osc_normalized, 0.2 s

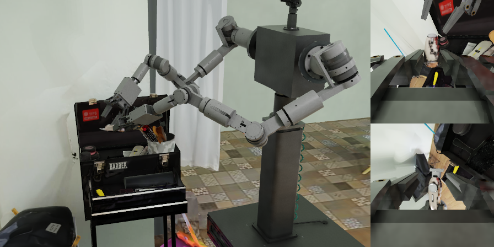R 738 -137 231, 65 42 -63, -63 -17 -76, 53. L 710 -36 222, 54 -66 -53, -84 -38 -39, 32. Camera 1023 1616 850, -32 -88 -34, -94 34 0

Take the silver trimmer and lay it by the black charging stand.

[-0.005, -0.004, 0.001, 0.000, 0.000, 0.000, -0.45, -0.006, 0.000, 0.005, 0.000, 0.000, 0.000, 1.00]
